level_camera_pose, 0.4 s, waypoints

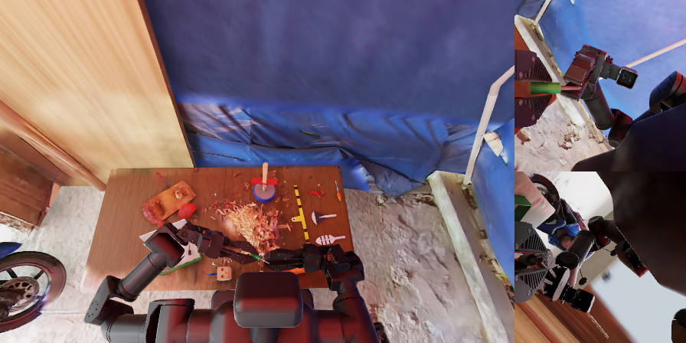R 25 941 130, -99 -8 -7, 1 -74 67, 19. L -23 959 150, 93 29 -21, -31 38 -87, 15. Camera 1268, -1 90 44, 100 1 0
R506735282401492493501426567019 L494740288593529479469538413015

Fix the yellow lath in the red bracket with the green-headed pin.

R509736283401494492499425566021 L494740288593529479469538413000
